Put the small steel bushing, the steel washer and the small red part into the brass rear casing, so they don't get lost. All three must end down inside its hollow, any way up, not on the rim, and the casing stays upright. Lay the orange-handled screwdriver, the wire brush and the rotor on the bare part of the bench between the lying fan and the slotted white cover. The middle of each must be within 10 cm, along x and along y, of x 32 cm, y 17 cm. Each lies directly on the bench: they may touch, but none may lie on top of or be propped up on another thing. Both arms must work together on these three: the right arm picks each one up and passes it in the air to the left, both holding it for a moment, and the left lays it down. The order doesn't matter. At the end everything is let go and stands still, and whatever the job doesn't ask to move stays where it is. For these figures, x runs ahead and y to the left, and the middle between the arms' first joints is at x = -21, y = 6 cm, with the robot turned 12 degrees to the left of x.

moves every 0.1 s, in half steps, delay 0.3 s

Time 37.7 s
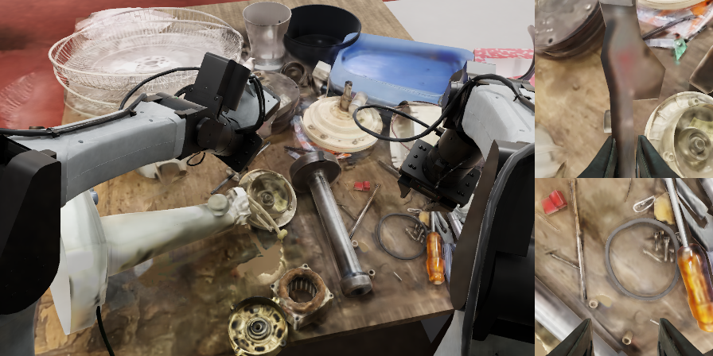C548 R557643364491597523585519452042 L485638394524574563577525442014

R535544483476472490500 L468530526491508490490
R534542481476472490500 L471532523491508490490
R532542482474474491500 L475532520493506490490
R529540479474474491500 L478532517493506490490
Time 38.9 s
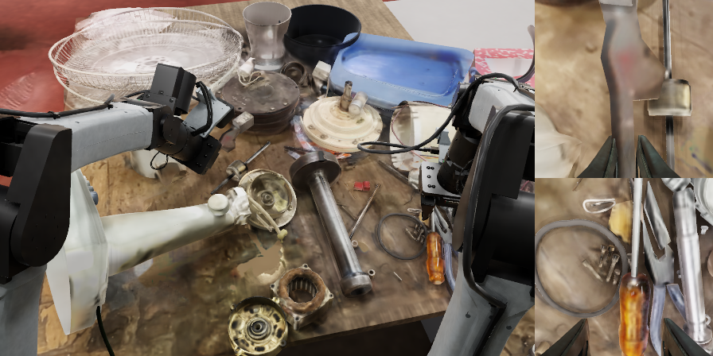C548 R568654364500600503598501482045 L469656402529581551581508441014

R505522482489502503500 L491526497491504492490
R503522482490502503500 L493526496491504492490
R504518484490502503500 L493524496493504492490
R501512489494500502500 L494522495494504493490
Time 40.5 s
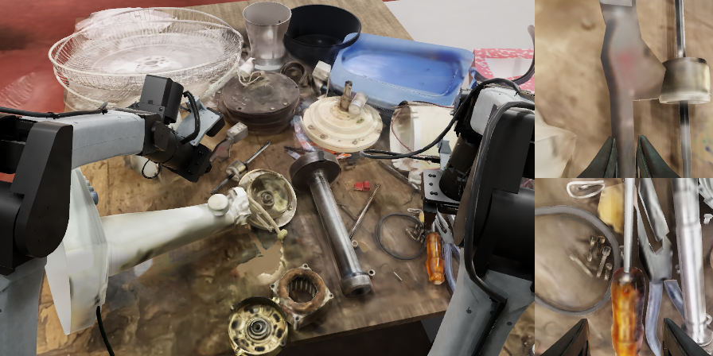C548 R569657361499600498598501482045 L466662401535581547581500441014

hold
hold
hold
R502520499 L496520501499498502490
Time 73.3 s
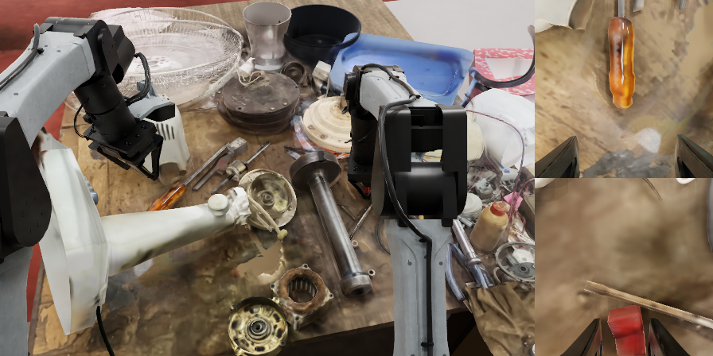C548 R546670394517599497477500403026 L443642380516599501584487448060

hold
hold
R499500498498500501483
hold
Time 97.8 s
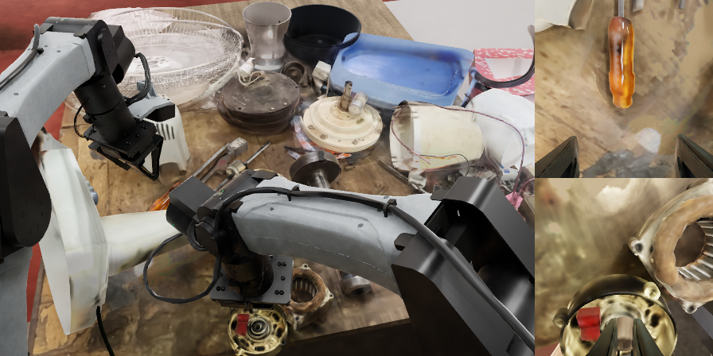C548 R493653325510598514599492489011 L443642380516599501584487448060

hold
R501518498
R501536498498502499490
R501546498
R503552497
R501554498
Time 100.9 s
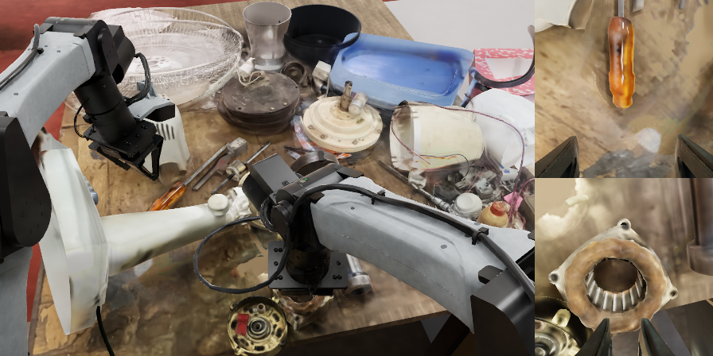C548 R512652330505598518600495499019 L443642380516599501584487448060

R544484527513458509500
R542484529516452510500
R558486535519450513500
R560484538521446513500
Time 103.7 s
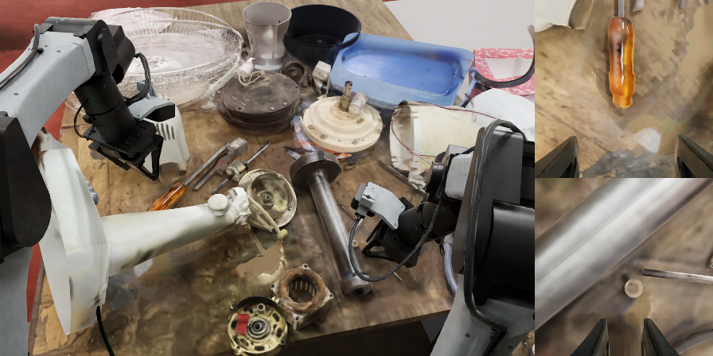C548 R540668358450584522543502590023 L443642380516599501584487448060

R492484515509496508500
R491484513506496507500
R489484514506496507500
R491486511506496507500
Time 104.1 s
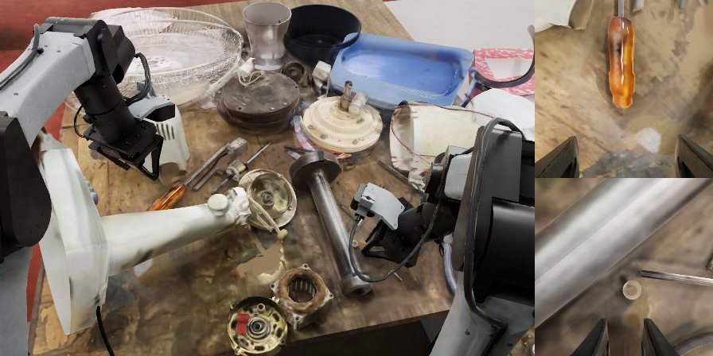C548 R540668358450584522543502590023 L443642380516599501584487448060

R493492504504496505500
R494498500
hold
hold
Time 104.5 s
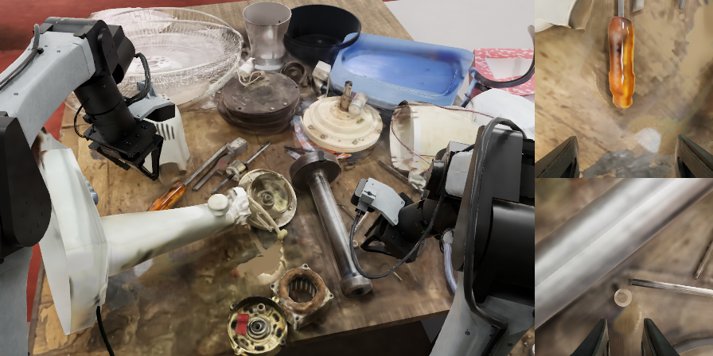C548 R539666360448582524542500591023 L443642380516599501584487448060

hold
hold
R494506502
R487512506
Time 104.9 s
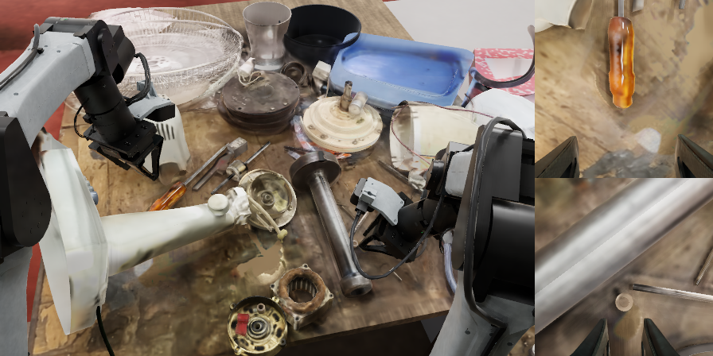C548 R539666360447581524541500591023 L443642380516599501584487448060

R484520509
R484524511
R488526510
R490528507
R492522502
R495516497
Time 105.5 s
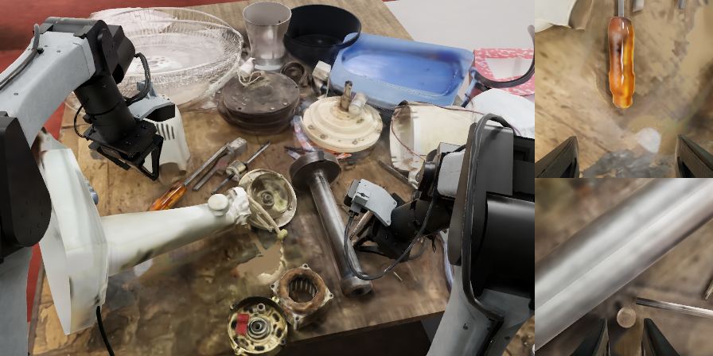C548 R536668361446581523539500592023 L443642380516599501584487448060

R497512497498506499477
R498512494496504499477
R498512492496504499490
R500512492496504499490
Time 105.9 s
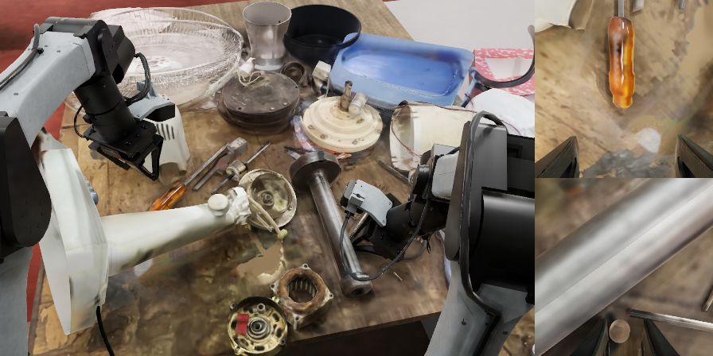C548 R535670363446581524540499592017 L443642380516599501584487448060

R500512492498502499490
R500510492
R502510491496500495490
R503510491494500495490
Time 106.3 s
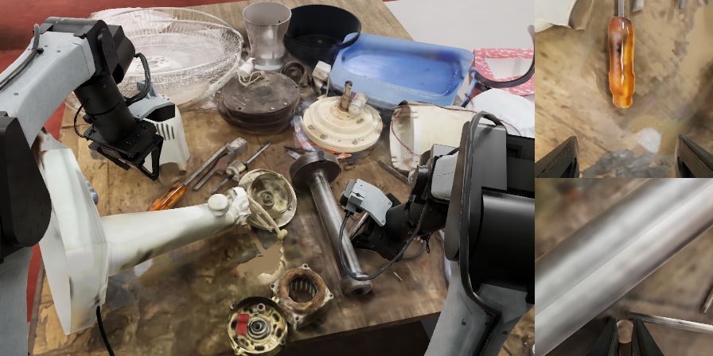C548 R535670363446580525541500591011 L443642380516599501584487448060

R503510491494500495490
R509494487494500495490
R514476485494500495490
R516456485494500495490
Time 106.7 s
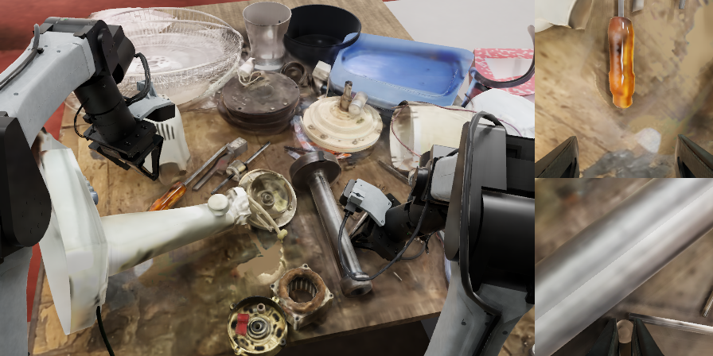C548 R534670363445580525541500591011 L443642380516599501584487448060

R521436485
R512404486501504496490
R506376492510508497490
R495370476514516498490
R482380462514524498490
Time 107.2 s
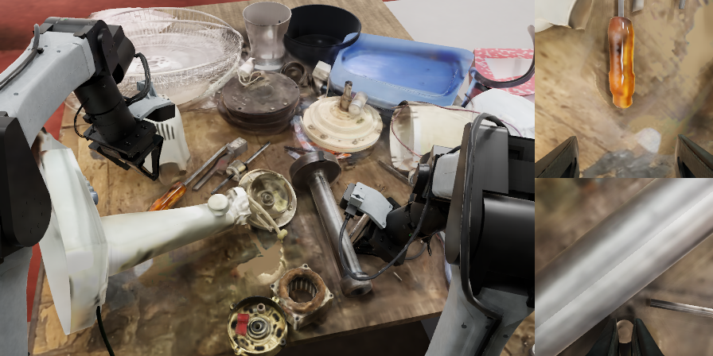C548 R535669359447583519541505591011 L443642380516599501584487448060

R475400445510532497490
R468414436506534498490
R464426442506536498490
R463434446506538498490
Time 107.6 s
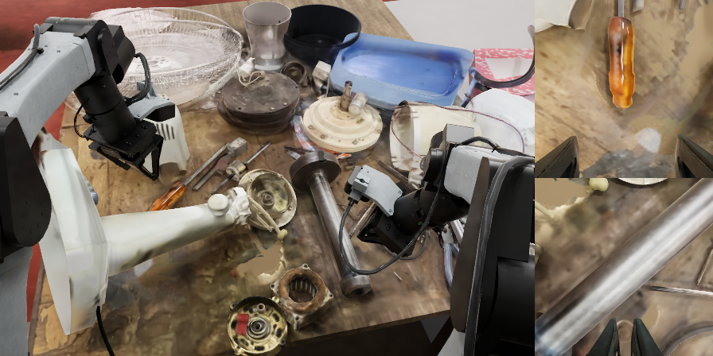C548 R534653354452584527548499588011 L443642380516599501584487448060

R458452450506538498490
R457464454506540498490
R457476461508544498490
R457480469510546497490
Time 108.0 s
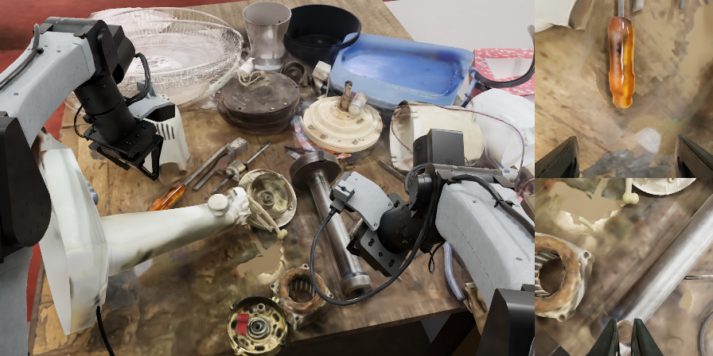C548 R527644342460585534559495581011 L443642380516599501584487448060

R461484481512548498490
R464486492515550500490
R466488500516552499490
R466486504519554501490
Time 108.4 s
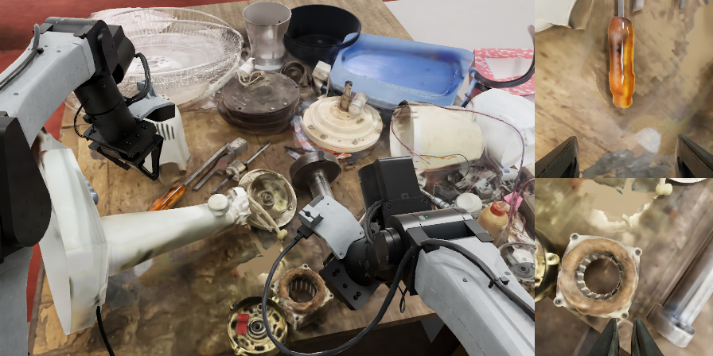C548 R518645330470588537568493573011 L443642380516599501584487448060

R467484508521554502490
R470484511522554504490
R472488512520554504490
R471488513521554506490
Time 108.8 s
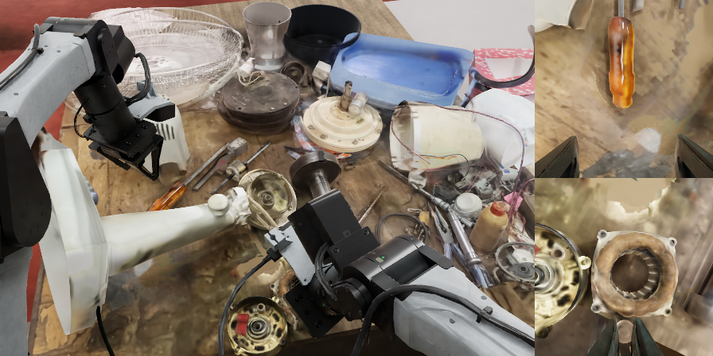C548 R510648324482589541577487562011 L443642380516599501584487448060

R471486515521552508490
R469480516521550508490
R473470523521540513490
R471466523521538513490
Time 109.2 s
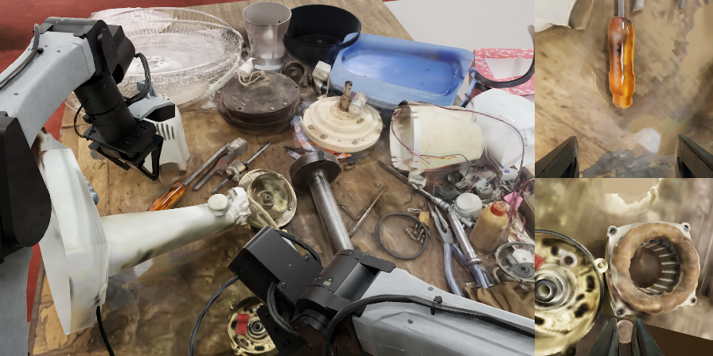C548 R506653321497589546586478546011 L443642380516599501584487448060

R475466520519534513490
R474470516516530510490
R475472514514528511490
R475474514514526511490
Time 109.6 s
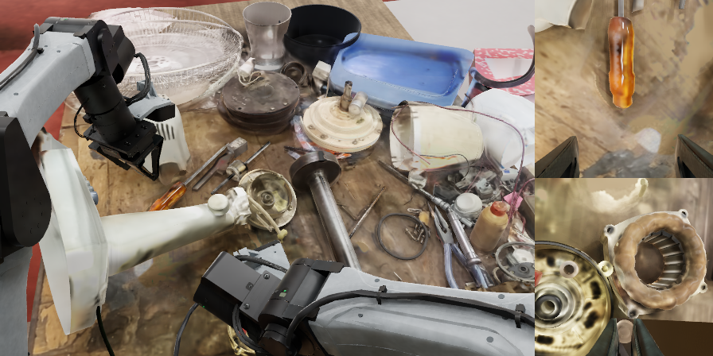C548 R504654320508586550592474530011 L443642380516599501584487448060

R475474514514522511490
R477474513511516509490
R477474513512512511490
R479472515510508512490
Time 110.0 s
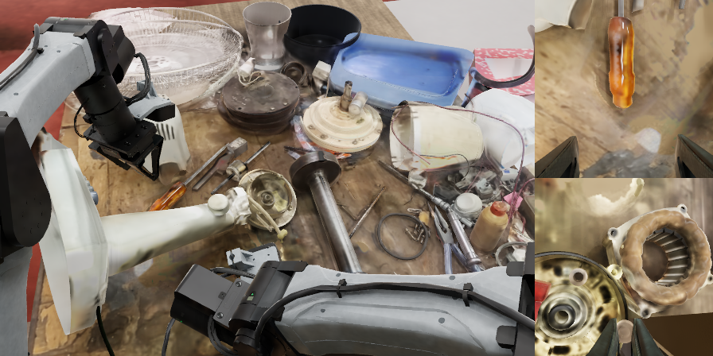C548 R501655320514585552594472519011 L443642380516599501584487448060

R479472515509506510490
R482472516509504510490
R482472516509502508490
R482472516509502508490
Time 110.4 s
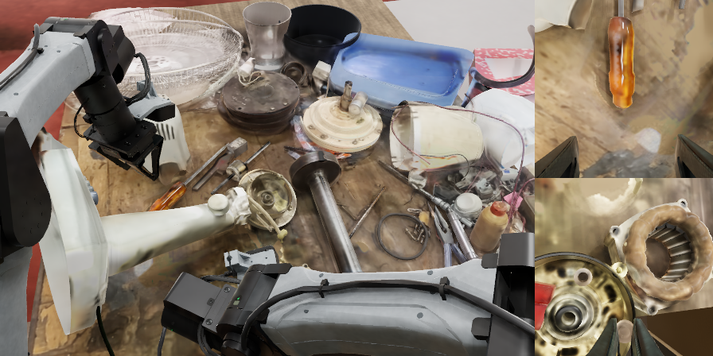C548 R500656319516584552595472515011 L443642380516599501584487448060

R482472516509502508490
R485476513507502508490
R492484509504502505490
R497492505
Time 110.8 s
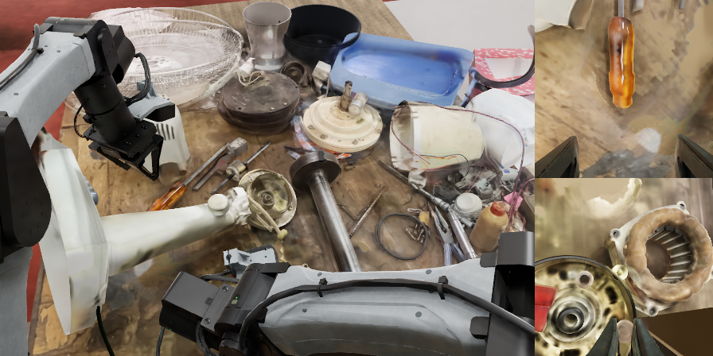C548 R500655320516583553595473514011 L443642380516599501584487448060

R499494502
R501496502
R501496502
hold
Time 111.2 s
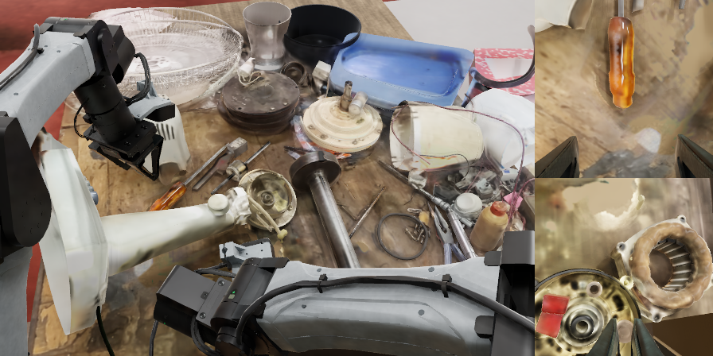C548 R498653321515583554596475513011 L443642380516599501584487448060

hold
hold
hold
hold
R498514501494502487490
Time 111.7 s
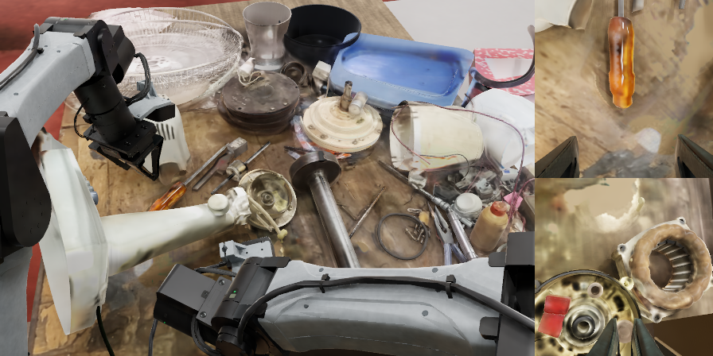C548 R498652321514582555596475513011 L443642380516599501584487448060

R498528499489506472490
R498540499489506472490
R505548496491506478490
R513542494496504487490
R511540495498502492490
R509534495498500494490
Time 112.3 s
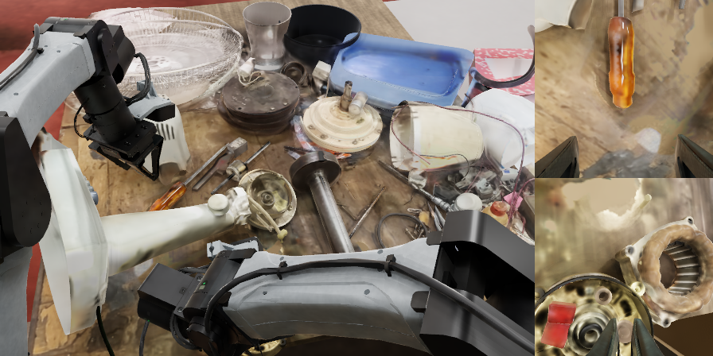C548 R496655322523583551594467511011 L443642380516599501584487448060

R511530495498500494490
R511522495498500494514
R511522495498500492509
R513522494498500492506
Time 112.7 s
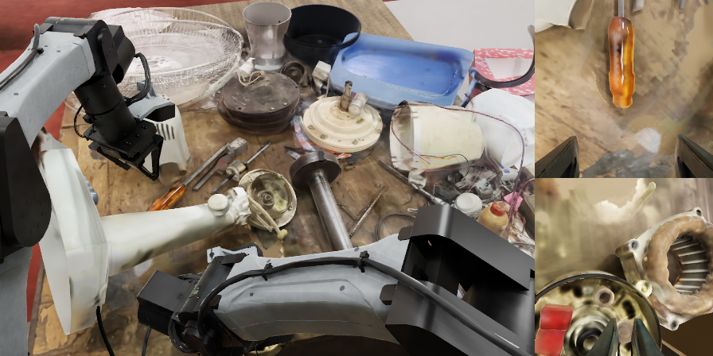C548 R496658322525583550593466511011 L443642380516599501584487448060

R513520494498500492500
R511516495498500494500
R507510496
R501504498
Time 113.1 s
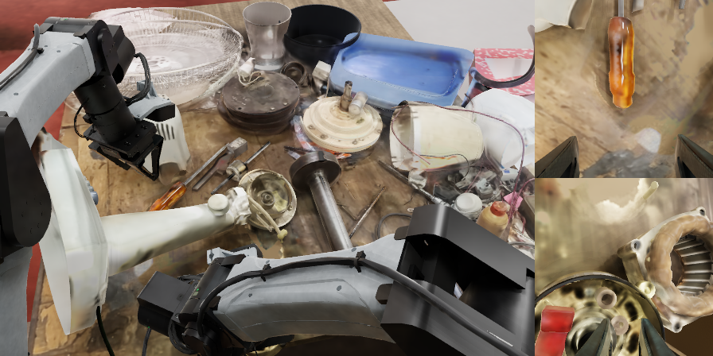C548 R496659322525583550593465511019 L443642380516599501584487448060

hold
hold
R499482498
R499464498
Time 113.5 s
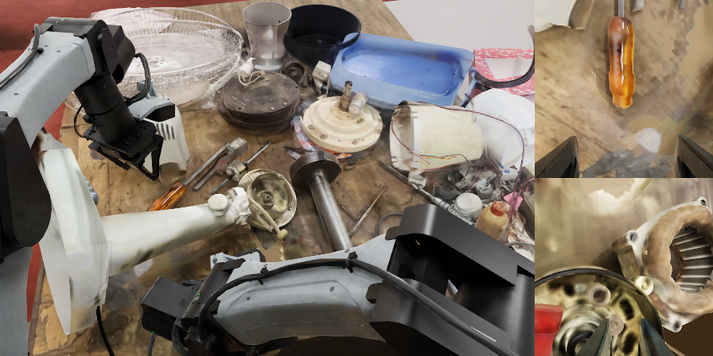C548 R498661321527583550593464511019 L443642380516599501584487448060

R503436497
R504410499
R518390490501500504512
R537384483500500500512
R549398477499500496516
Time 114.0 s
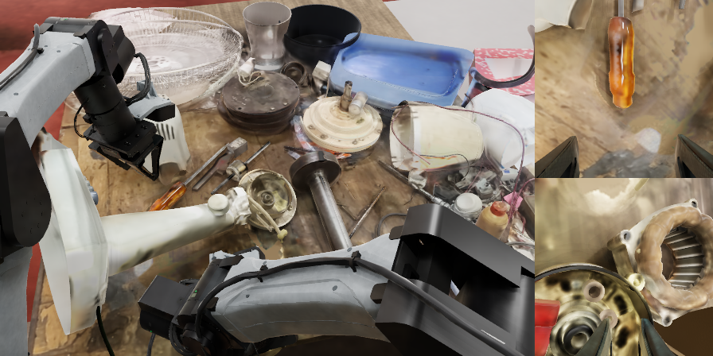C548 R498657321528582549592463511019 L443642380516599501584487448060

R551410476496500495510
R542430479496500493515
R535444483496500495510
R523462487497500497505
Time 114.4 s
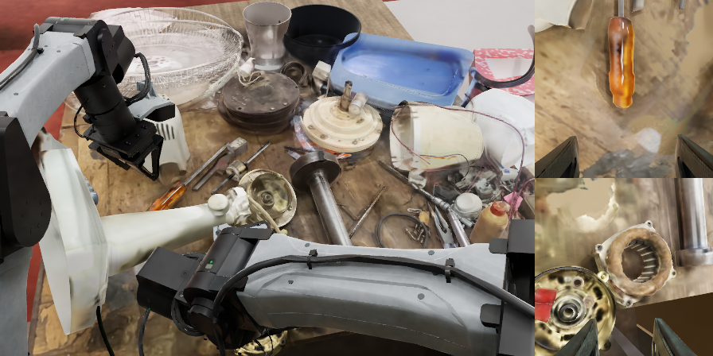C548 R501642320525582551593466510037 L443642380516599501584487448060

R516474491
R508480493
R503482497
R501482498
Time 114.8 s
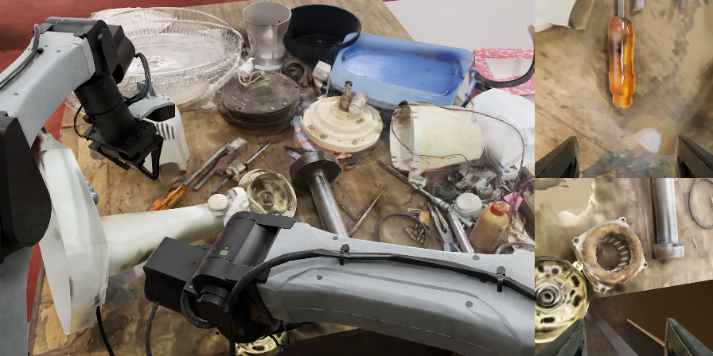C548 R505636318528582550592462511049 L443642380516599501584487448060

R499482498
R499484498
R499490498
hold
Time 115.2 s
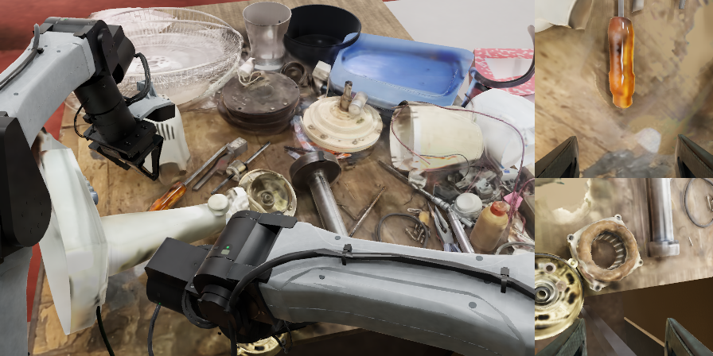C548 R506635318528582549592462511049 L443642380516599501584487448060

hold
hold
hold
hold
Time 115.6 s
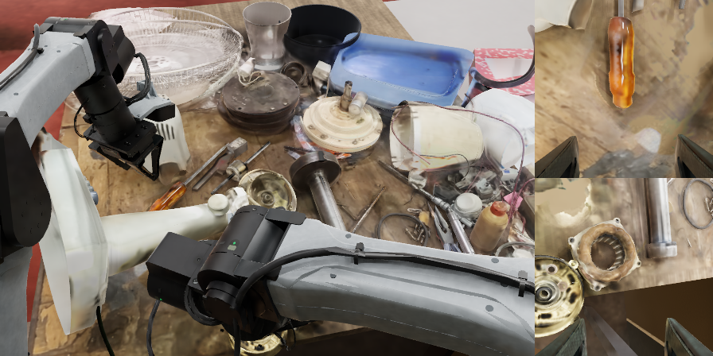C548 R506633318527582550592463510049 L443642380516599501584487448060

hold
hold
hold
hold
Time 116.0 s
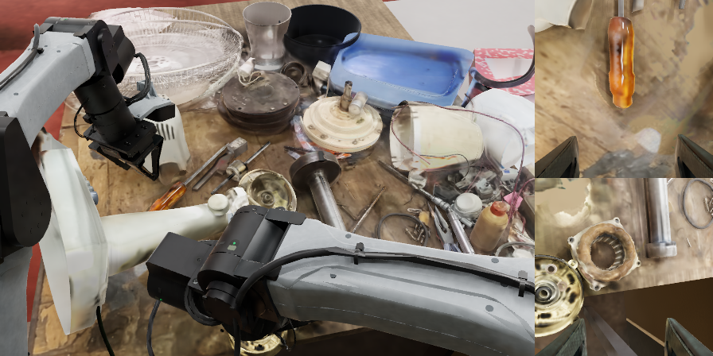C548 R506633318527582550592463510049 L443642380516599501584487448060

hold
hold
hold
hold
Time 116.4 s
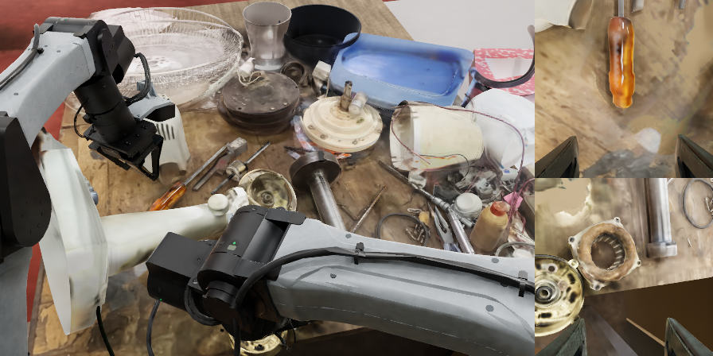C548 R506633318527582550592463511049 L443642380516599501584487448060

hold
hold
hold
hold
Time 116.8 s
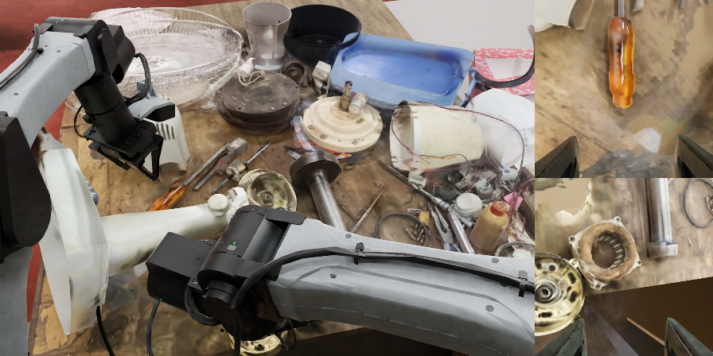C548 R506633317527583549592463511049 L443642380516599501584487448060

done
